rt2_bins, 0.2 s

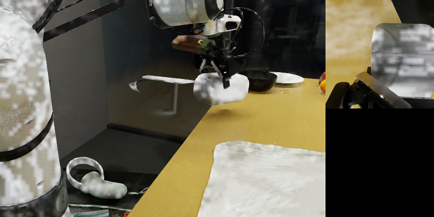R 504 -353 117, 17 -19 -97, 78 63 1, 84. Camera -327 -229 344, 93 5 -35, 5 -100 0

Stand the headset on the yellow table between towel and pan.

0 143 88 125 129 131 84 127
